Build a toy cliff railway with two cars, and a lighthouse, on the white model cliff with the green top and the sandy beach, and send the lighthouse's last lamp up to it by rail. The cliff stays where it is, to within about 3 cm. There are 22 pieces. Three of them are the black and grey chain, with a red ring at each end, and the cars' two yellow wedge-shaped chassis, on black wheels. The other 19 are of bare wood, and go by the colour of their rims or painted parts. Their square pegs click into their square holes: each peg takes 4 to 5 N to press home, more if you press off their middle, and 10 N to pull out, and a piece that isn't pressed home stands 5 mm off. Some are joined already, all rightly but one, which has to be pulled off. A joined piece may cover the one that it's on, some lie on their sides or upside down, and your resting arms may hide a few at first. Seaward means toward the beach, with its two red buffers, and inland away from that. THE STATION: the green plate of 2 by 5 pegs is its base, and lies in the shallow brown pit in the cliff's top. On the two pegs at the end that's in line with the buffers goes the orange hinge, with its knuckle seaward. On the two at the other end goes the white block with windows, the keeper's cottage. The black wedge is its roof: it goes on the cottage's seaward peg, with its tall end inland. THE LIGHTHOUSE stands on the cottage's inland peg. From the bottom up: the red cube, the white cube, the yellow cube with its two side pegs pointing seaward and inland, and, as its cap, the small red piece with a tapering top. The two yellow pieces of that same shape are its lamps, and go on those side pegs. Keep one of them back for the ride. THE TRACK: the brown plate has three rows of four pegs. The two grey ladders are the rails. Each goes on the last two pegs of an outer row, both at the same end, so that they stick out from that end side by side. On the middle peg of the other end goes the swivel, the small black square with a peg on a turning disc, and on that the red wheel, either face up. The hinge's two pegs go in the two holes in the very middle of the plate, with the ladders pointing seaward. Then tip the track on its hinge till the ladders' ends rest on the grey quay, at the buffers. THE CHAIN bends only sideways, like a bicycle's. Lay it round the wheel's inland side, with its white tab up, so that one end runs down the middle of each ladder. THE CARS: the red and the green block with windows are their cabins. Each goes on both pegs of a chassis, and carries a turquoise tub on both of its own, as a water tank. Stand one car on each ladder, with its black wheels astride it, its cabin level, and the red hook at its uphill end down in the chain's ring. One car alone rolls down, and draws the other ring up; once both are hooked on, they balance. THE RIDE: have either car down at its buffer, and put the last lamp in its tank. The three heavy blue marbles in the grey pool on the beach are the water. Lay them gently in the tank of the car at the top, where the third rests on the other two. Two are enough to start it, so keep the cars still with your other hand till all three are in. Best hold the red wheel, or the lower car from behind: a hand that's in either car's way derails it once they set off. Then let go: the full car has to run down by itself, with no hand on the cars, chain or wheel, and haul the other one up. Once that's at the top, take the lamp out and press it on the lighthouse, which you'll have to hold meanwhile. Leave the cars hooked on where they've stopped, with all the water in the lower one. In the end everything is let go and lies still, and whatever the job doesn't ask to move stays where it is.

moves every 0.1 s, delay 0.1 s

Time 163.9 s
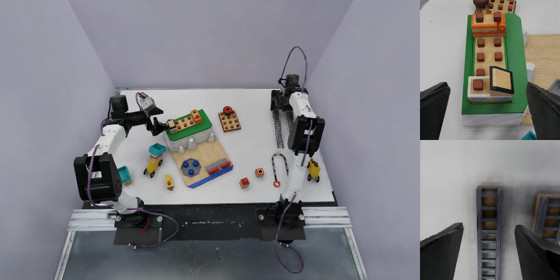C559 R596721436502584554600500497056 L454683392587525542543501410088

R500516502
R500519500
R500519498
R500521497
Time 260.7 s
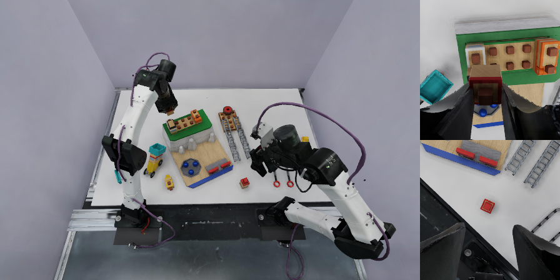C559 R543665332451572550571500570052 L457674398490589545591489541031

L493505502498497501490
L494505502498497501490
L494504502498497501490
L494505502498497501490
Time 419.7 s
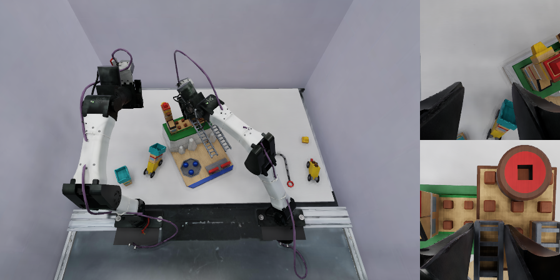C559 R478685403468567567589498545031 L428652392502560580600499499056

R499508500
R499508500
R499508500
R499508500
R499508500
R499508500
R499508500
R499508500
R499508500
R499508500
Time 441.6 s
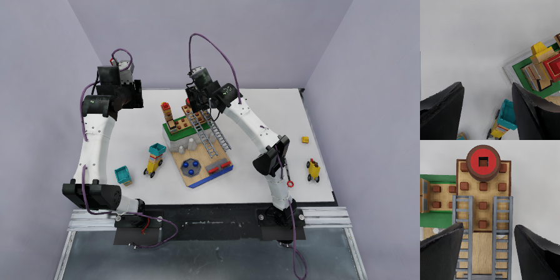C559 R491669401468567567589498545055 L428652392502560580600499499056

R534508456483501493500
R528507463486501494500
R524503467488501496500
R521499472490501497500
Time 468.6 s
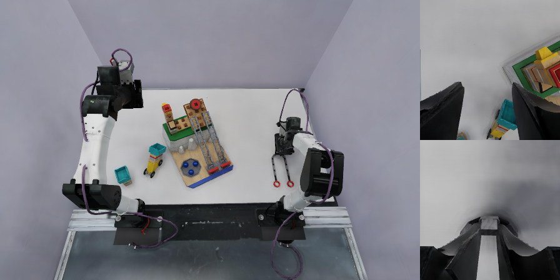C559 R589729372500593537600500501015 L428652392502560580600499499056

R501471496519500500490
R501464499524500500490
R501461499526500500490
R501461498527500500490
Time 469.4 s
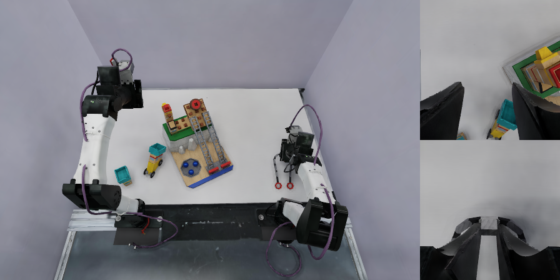C559 R589714364501572570600500499015 L428652392502560580600499499056

R495457502517498500490
R491456505512497501490
R481453513507496501490
R474446521504496501490
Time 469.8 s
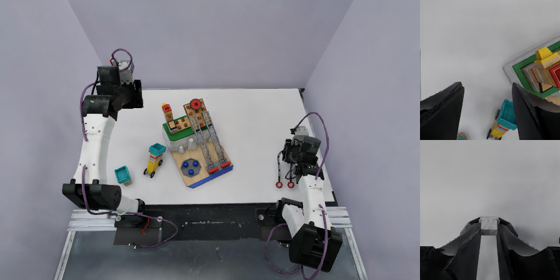C559 R589704363501560580600499500015 L428652392502560580600499499056

R462439532505495501490
R459441536504497501490
R458446536502500501490
R459448536502501501490
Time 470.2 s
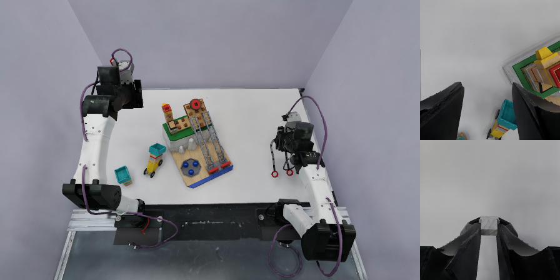C559 R575690372490557582599499512015 L428652392502560580600499499056

R463453531503502501490
R467458526504502501490
R469463522503502501490
R480471516503503501490
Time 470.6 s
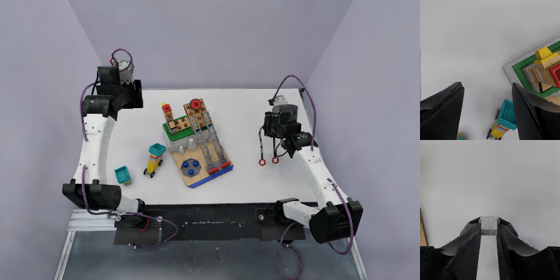C559 R562680382486557581598499518015 L428652392502560580600499499056

R478472516504502502490
R474473515504501502490
R464469518504499502490
R470471516505499502490
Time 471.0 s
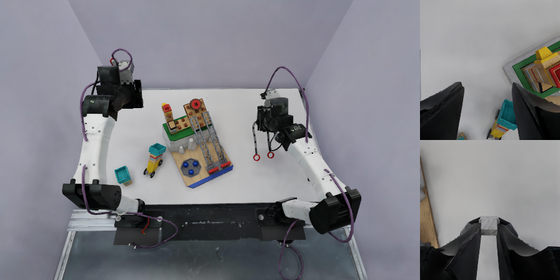C559 R555677385485557581598499519015 L428652392502560580600499499056

R471472515505500502490
R471472515505500502490
R462467518505498502490
R468470516505499502490
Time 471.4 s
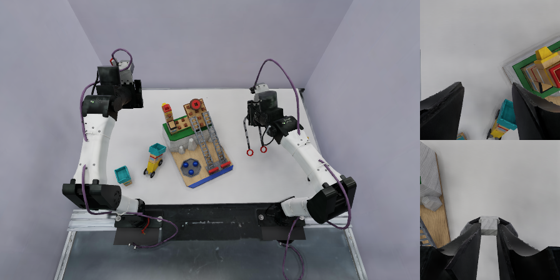C559 R545673389480556580597499525015 L428652392502560580600499499056

R469473514504499502490
R469474514504500502490
R463470516505499502490
R457471517505498503490
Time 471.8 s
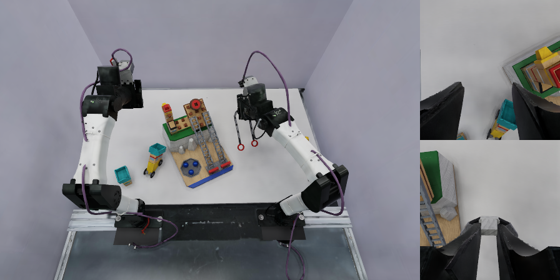C559 R535668393476555580595498530015 L428652392502560580600499499056

R457474515504498503490
R459476514504498503490
R457479512504498502490
R456482510504499502490
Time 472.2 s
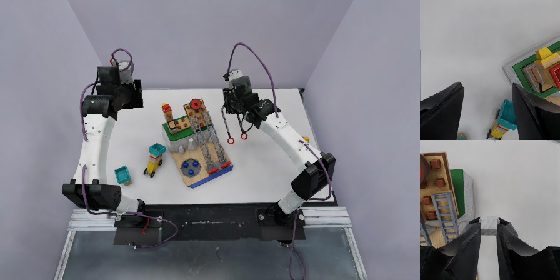C559 R519664399469553579593499537015 L428652392502560580600499499056

R454483509504499502490
R454485509504499503490
R458485509504500503490
R463486508503500503490
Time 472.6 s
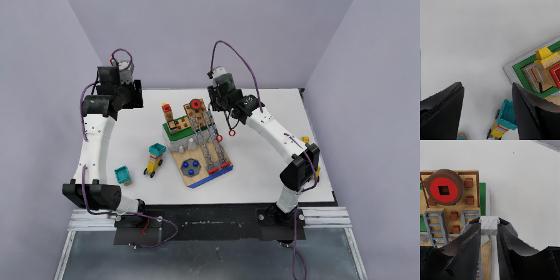C559 R504664401465552578591498542015 L428652392502560580600499499056

R471485506503501503490
R476485504503502503490
R481485503503502503490
R483484503503502503490
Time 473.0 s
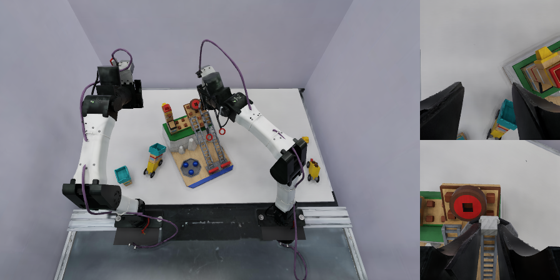C559 R496665403463552577589498545015 L428652392502560580600499499056

R485485503503502503490
R487486502503503503490
R488486502503503503490
R488486501503502503490
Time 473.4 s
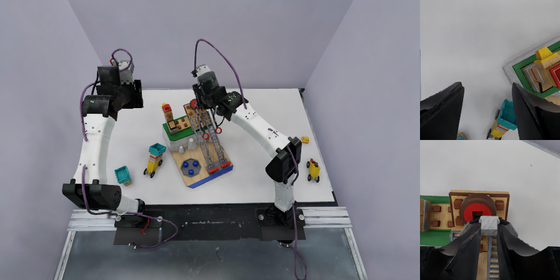C559 R491664404462552576589498546015 L428652392502560580600499499056

R487485502503502503490
R489485502503502503490
R492485501503503503490
R495486500503503503490
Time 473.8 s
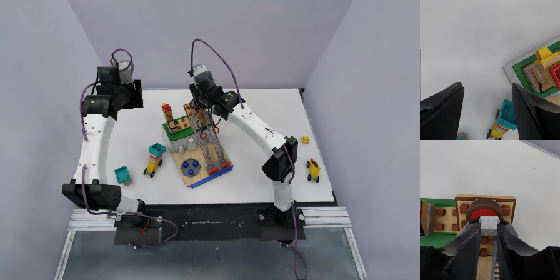C559 R488664404461551576588498547015 L428652392502560580600499499056

R497486500503503503490
R497485500503503503490
R497485500503503503490
R497485500503503503490
R497485500503503503490
R497485500503503503490
R497486500503503503490
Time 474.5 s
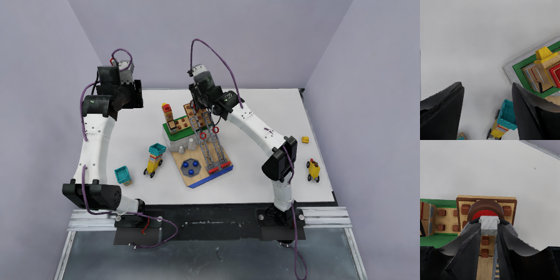C559 R488664404461551577589498546015 L428652392502560580600499499056

R498491500502502502490
R500497501
hold
hold
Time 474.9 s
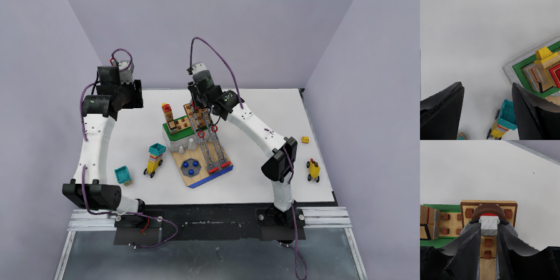C559 R487661404461548578589499545015 L428652392502560580600499499056

R498500504
R497500507501500501490
R496500509
R496502509502500501490
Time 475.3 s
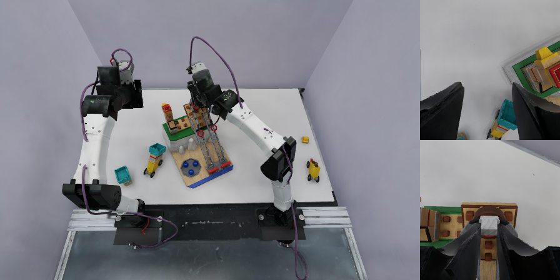C559 R486661405461548579589499545015 L428652392502560580600499499056

R495500511
R495498511503500502490
R496496511503500502490
R497495509503500502490
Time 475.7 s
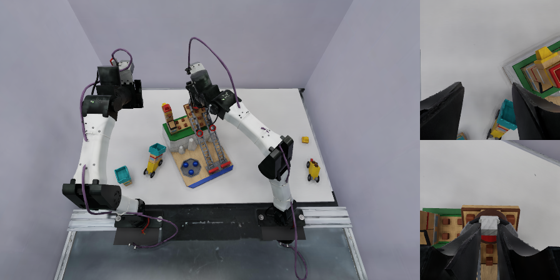C559 R485662406461548579589499545015 L428652392502560580600499499056

R499494507503500502490
R500493506503500502490
R500493506503500501490
R501494505503500501490
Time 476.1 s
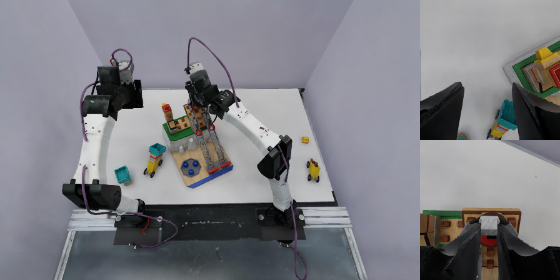C559 R484663407461548579589499545015 L428652392502560580600499499056

R501494505503500501490
R501495505
R501495505
R501496505
R501495505
R501496505
R501496505
R501496505
R501496505
R501496505
R501496505
R501496505
R501496505
R501496505
R501496505
R501496505
R501496504
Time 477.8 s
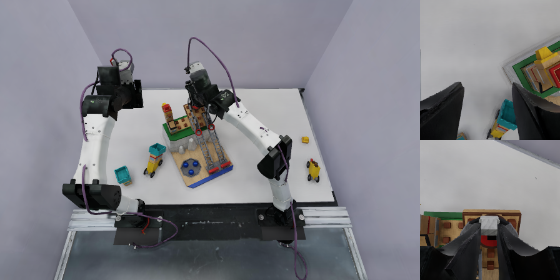C559 R484662407461547579589499545015 L428652392502560580600499499056

R502497504
R502498504
R502497504
R503497505
R504497506
R503496506
R502497505
R501497503
R501499502
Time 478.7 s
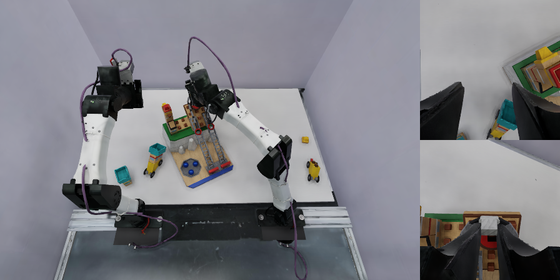C559 R484661408461546579590500545015 L428652392502560580600499499056

R501499502
R501499502
R502499503
R502499503
R503499503
R503499504
R502499503
R502500502
R502500502
R502500502
R502500502
R502500502
R502500502
R502500502
R502500502
R502500502
R502500502
R502500502
R502500502
R502500502
R502500502
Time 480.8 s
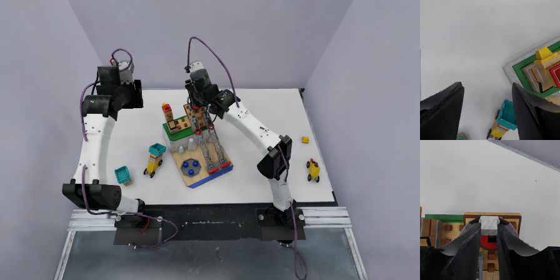C559 R484661408460546580589500545015 L428652392502560580600499499056

hold
hold
hold
R501502500
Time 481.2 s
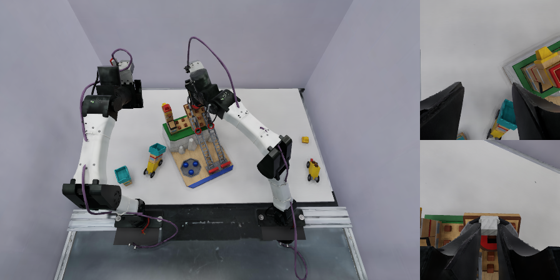C559 R484661408460545580589499545015 L428652392502560580600499499056

R502502501
R504502502
R504502502
R504502501
R503503501
R503503500
R503503500
R503503500
R503502500
R503502500
R503502500
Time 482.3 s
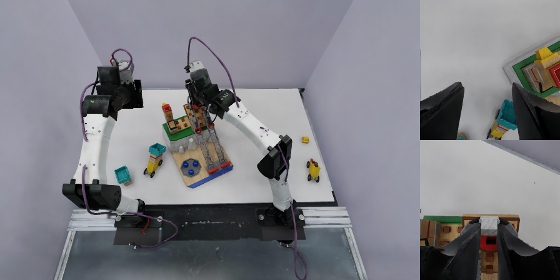C559 R484661408460545580589499545015 L428652392502560580600499499056

R502501500
R502501499
R502500499
R502501499
R502500499
R502501499
hold
R502500499
R502500499
R502500499
R502500499
hold
R502499499
R502499499
R502499499
R502499499
R502499500
R501500500
R501501501
R500503501
R499506503
R499509504
R498510505
